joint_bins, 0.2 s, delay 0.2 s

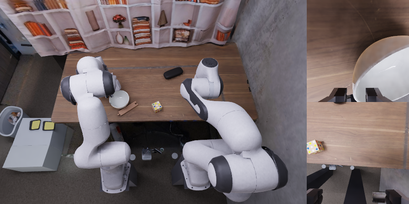R joints 1 -38 1 -159 0 120 45, 328 -242 313, -2 -1 -100, 4 -100 1, 78. L joints 4 32 5 -115 -9 112 64, 468 314 78, -54 -19 -82, 1 -98 22, 22. Camera -190 27 1239, 46 -2 -89, -3 -100 1

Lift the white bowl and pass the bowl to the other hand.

128 128 128 128 128 128 128 255 128 129 128 126 128 131 128 73
